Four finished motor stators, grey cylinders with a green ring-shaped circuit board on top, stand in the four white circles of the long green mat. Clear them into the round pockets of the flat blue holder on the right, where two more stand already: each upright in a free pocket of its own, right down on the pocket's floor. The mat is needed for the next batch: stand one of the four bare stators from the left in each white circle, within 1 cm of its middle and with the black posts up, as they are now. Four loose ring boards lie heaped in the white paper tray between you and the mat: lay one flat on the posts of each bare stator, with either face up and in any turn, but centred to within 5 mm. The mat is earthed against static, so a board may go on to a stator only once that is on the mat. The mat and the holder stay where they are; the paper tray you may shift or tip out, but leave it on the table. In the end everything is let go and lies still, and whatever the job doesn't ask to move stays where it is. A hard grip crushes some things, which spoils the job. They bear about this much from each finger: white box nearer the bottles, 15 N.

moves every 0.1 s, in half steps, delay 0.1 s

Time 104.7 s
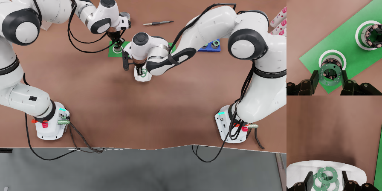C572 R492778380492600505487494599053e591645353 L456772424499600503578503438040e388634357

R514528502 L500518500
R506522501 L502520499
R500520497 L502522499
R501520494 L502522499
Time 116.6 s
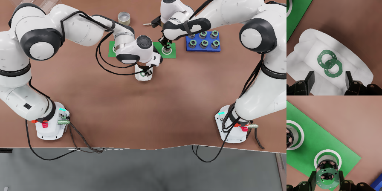C572 R539772423509600496578496562042e605640357 L499778379500600509556507418054e409639350

R498518497 L506540501
R498520497 L507534499
R496520498 L509528498
R496520498 L509524498
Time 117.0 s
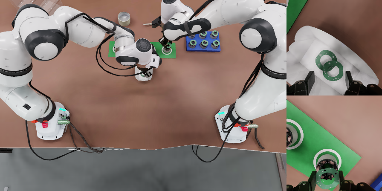C572 R539772422509600496578495563042e605640357 L499782379501600509557507418054e410641351

R496520498 L509522498
R496518498 L510520497
R494518499 L510518497
R496516501 L510518497
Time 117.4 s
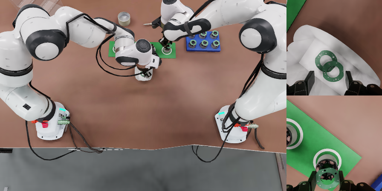C572 R540773422509600496578495563042e605641357 L499783379501600510557508418054e411641351

R496516501 L510516497
R496514501 L510516497
R497510500 L509516498
R497504500 L504512499
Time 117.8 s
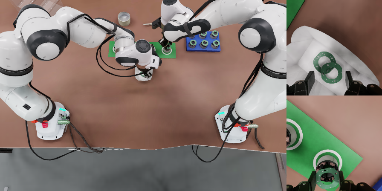C572 R539775422508600496578496562042e605641358 L499784379502600509557507418054e411642351

L503506500
R497496502
R500496503 L502496503
R500496503 L502494503
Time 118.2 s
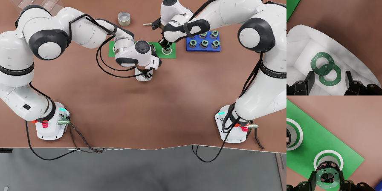C572 R539775422508600496578496562042e605642358 L500786379503600509557505418054e412643352

R500496503 L501494502
R500496503 L501496502
R500496503
hold
hold
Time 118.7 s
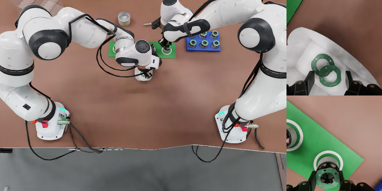C572 R539775422508600496578496562042e605642358 L500786379503600509557505418054e412643352

hold
hold
R502500499499500498522 L497498500498498501476
R502500499499500498522 L497498500498498501476
R502498499499500498522 L497498500498498501477
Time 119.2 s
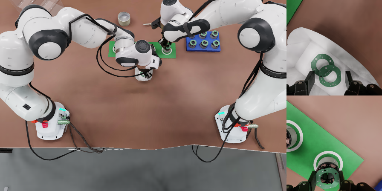C572 R539775422508600496578496562046e605642358 L500786379503600509557505418046e412643352

R502498499499500498513 L496498498498498501491
L496498498498498501491
L496500498498498501491
R499488498
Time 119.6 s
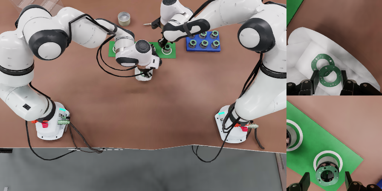C572 R539775422509600496578496562064e605642358 L500786379503600509557506418039e412643352

R499478498
R499460498
R500446497
R501444494
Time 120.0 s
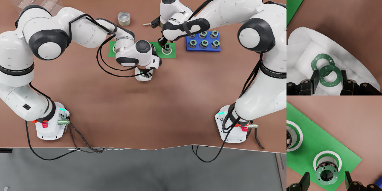C572 R539773423509599496578495562064e605641358 L500786379502600509557506418039e412643352

R501446489
R500462484
R499476483
R499486483
